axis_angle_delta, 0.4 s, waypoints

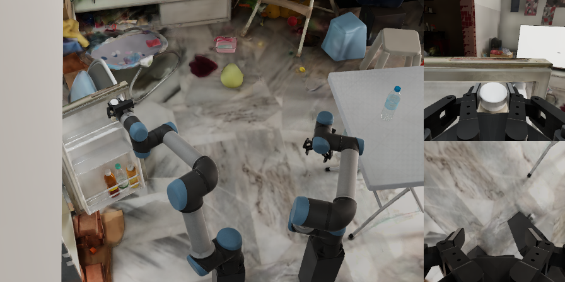R 325 -247 762, 0 -1 -100, -66 -75 0, 85. L 638 691 996, 91 36 -19, 37 -93 2, 35. Camera -1178 539 2800, 64 -11 -76, -17 -98 0

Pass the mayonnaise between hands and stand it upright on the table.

left position: -8.5 -2.8 8.7; rotation: -0.37 0.92 -0.12 11.8; gripper: 0.0
